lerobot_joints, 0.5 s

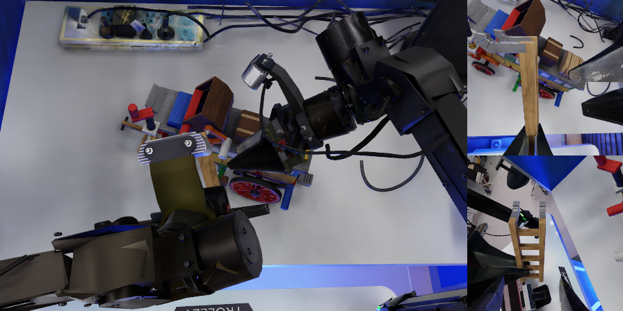R joints 27 87 96 -76 -56 -11, 215 -40 320, -20 84 -51, 66 -27 -70, 48. L joints -80 85 93 -69 -39 -78, 173 -2 295, 65 -26 -71, 2 -93 36, 8. Camera -4 10 856, 38 -7 -92, -4 -100 6
{"right_j1.pos": 26.8, "right_j2.pos": 86.8, "right_j3.pos": 95.8, "right_j4.pos": -75.8, "right_j5.pos": -55.9, "right_j6.pos": -11.1, "right_grip.pos": 55, "left_j1.pos": -80.0, "left_j2.pos": 84.8, "left_j3.pos": 92.7, "left_j4.pos": -69.0, "left_j5.pos": -38.7, "left_j6.pos": -77.9, "left_grip.pos": 9}

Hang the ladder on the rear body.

{"right_j1.pos": 26.9, "right_j2.pos": 86.7, "right_j3.pos": 95.9, "right_j4.pos": -76.4, "right_j5.pos": -56.8, "right_j6.pos": -11.0, "right_grip.pos": 55, "left_j1.pos": -80.0, "left_j2.pos": 84.8, "left_j3.pos": 92.8, "left_j4.pos": -69.0, "left_j5.pos": -38.7, "left_j6.pos": -77.8, "left_grip.pos": 0}
